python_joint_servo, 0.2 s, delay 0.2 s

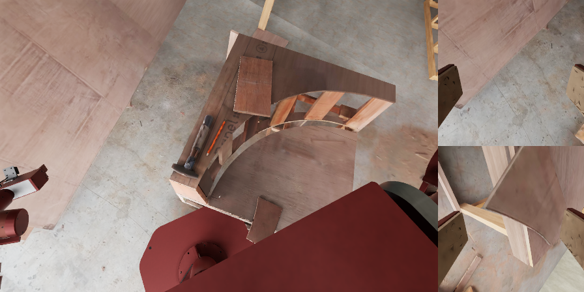R joints 59 -113 -38 -40 -19 -49 -58, -108 -396 -183, 41 -54 -73, 38 -63 68, 67. L joints 64 90 -75 -76 9 50 -20, 567 397 -29, 67 0 -74, 1 -100 1, 74. Base. Head -25 68. Camera 170 -36 693, 32 -24 -92, -41 -91 9
right.servo_j([1.034, -1.965, -0.670, -0.702, -0.337, -0.860, -1.016])
right.gripper.move(0.067)
left.servo_j([1.110, 1.576, -1.304, -1.335, 0.164, 0.881, -0.356])
left.gripper.move(0.074)
base.move(0.000, 0.000, 0.000)
head.move(-0.434, 1.187)

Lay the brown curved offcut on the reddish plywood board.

right.servo_j([1.150, -1.857, -0.607, -0.295, -0.272, -1.185, -1.219])
right.gripper.move(0.065)
